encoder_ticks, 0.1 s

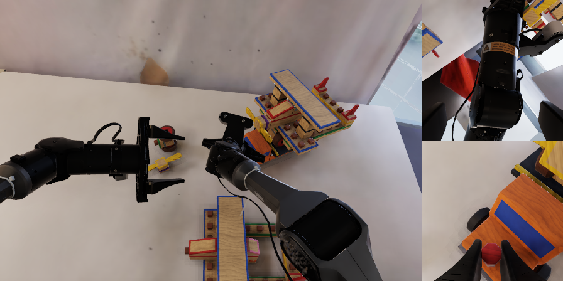R joints 44 127 -92 -52 43 87, 475 -47 97, 69 -14 -71, -21 -98 0, 14. L joints -5 84 -47 -88 59 -23, 312 75 251, 34 -88 -34, 80 8 60, 81. Camera 2 -36 733, 60 8 -79, 13 -99 0
2548,3488,996,1454,2541,3042,14,1986,3005,1510,1046,2715,1782,81

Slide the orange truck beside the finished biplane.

2579,3456,1054,1430,2528,3075,0,1986,3005,1510,1046,2715,1782,82
